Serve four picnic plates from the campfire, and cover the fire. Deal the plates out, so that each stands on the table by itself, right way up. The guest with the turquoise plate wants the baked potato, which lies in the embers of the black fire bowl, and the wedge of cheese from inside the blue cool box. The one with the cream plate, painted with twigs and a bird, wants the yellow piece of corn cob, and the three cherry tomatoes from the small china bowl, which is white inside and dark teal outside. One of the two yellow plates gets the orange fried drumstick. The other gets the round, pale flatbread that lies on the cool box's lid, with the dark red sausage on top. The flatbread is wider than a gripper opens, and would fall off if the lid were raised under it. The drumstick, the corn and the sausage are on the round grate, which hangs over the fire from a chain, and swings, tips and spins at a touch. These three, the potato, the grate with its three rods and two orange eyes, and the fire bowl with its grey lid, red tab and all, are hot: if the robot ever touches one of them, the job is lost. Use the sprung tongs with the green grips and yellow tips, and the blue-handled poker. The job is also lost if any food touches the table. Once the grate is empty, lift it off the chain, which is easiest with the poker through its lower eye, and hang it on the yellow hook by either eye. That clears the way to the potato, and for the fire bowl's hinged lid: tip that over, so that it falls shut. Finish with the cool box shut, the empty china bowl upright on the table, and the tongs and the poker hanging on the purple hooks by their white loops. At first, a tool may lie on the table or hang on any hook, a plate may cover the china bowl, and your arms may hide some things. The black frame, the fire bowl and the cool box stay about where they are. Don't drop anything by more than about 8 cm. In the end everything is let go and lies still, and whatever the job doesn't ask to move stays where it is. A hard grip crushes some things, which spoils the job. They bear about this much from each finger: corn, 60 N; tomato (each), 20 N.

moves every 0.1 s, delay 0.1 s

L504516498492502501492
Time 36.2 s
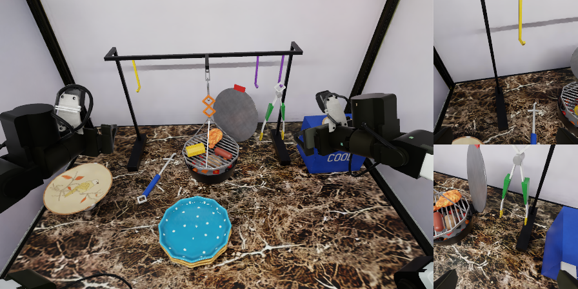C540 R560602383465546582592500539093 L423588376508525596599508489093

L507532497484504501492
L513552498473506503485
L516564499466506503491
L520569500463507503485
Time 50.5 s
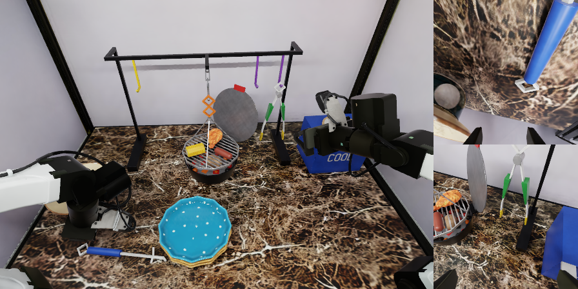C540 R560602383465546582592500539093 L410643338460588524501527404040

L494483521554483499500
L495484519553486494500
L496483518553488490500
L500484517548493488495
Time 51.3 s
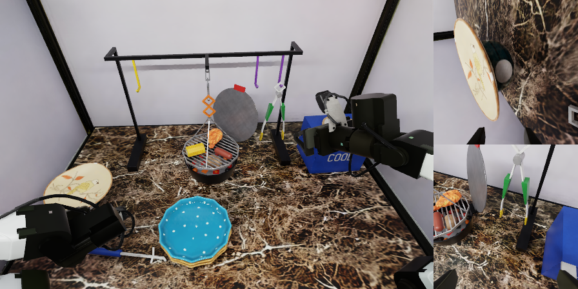C540 R560602383465546582592500539093 L408639343460555573518583448036

L486506521512495498500
L488503516508496500500
L496500511507499500500
L504497508506501499500
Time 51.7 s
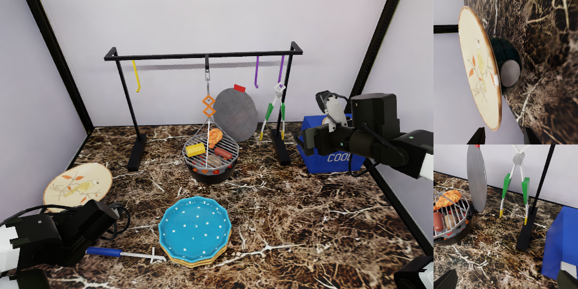C540 R560602383465546582592500539093 L403641346458550575522586455036

L505498506505501499500
L503500504505500499500
L502500504505499499500
L502500503504499499500
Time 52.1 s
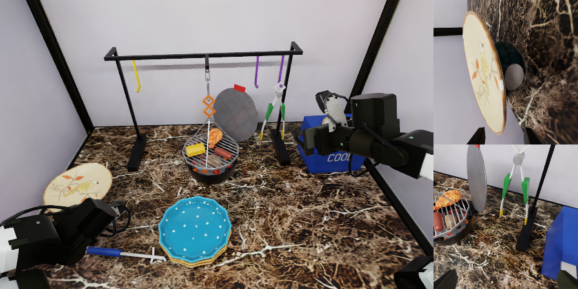C540 R560602383465546582592500539093 L404641348459549577522587456036

L501498503504499499500
L501497502503499500500
hold
hold
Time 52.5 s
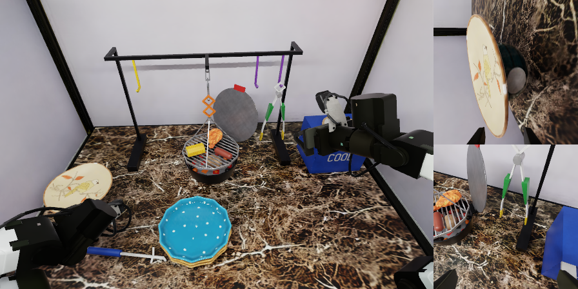C540 R560602383465546582592500539093 L404641348459547578523588459036

hold
hold
hold
L497503504
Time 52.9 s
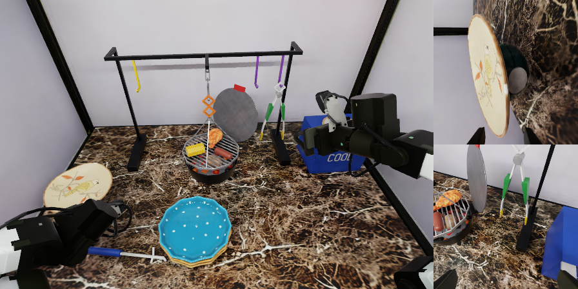C540 R560602383465546582592500539093 L404640348459546578523589460036

L495506508
L494508511
L495508512
L500507512499503498500
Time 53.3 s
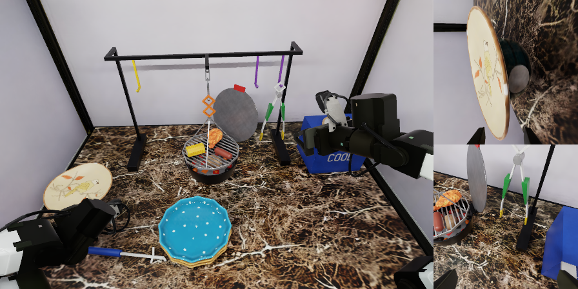C540 R560602383465546582592500539093 L402642350456545578522589461036

L503505510499504498500
L504506509498504498500
L503506509498504498500
L501508510498504498500
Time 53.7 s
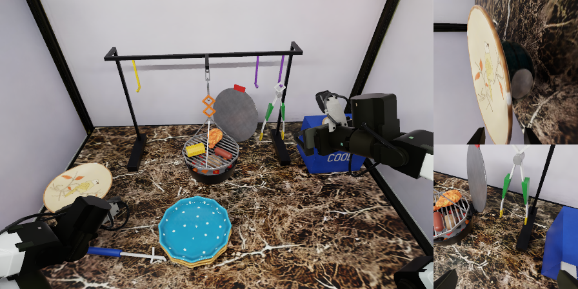C540 R560602383465546582592500539093 L401642352456544578523590462036

L501508508498504499500
L504505507498504498500
L506503506499504498500
L505502504499503498465
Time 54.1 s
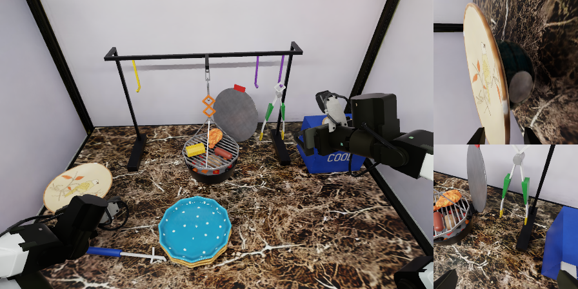C540 R560602383465546582592500539093 L400644353456544578522590461036

L504502503499503498465
L503503503498503498480
L503501503
L503502502499501497500
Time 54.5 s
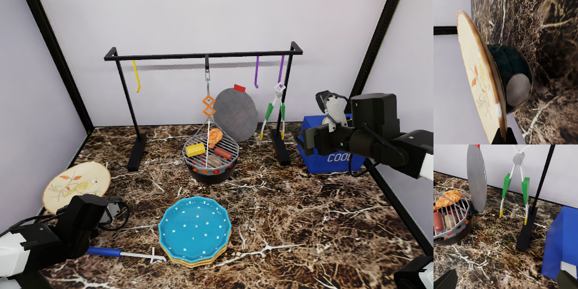C540 R560602383465546582592500539093 L400644354457545578520589460004

L504502501
L504501501
L503500501
L503500501
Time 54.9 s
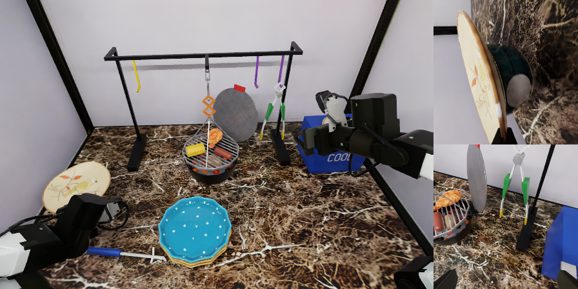C540 R560602383465546582592500539093 L400644354457545578520589460003

L503500501
L503501501
L503501501
L503500501
